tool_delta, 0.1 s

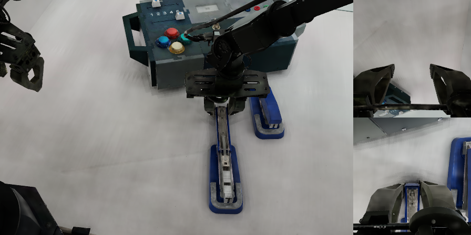R 91 552 436, 1 99 14, 100 -1 -2, 23. L -258 404 390, 7 98 17, -90 -2 44, 68. Camera 567, 0 80 61, 100 0 0

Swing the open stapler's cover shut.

R502500492500499500497 L500500500500500500500
